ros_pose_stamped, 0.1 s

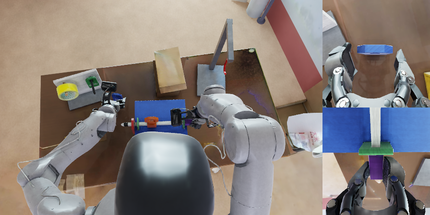R 418 -114 173, -3 23 -97, 99 14 0, 24. L 543 255 53, 72 -1 -69, -2 -100 0, 71. Camera 74 -3 1224, 35 2 -93, 10 -99 1
right_pose: {position: {x: 0.4185, y: -0.1145, z: 0.1731}, orientation: {x: -0.650, y: -0.751, z: -0.076, w: 0.088}}
right_gripper: {position: 0.0236}
left_pose: {position: {x: 0.5427, y: 0.2547, z: 0.0527}, orientation: {x: 0.919, y: -0.007, z: 0.394, w: 0.004}}
left_gripper: {position: 0.0708}

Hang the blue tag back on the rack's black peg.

right_pose: {position: {x: 0.4186, y: -0.1145, z: 0.1730}, orientation: {x: -0.649, y: -0.751, z: -0.076, w: 0.089}}
right_gripper: {position: 0.0000}
left_pose: {position: {x: 0.5441, y: 0.2538, z: 0.0545}, orientation: {x: 0.918, y: -0.009, z: 0.397, w: 0.004}}
left_gripper: {position: 0.0678}
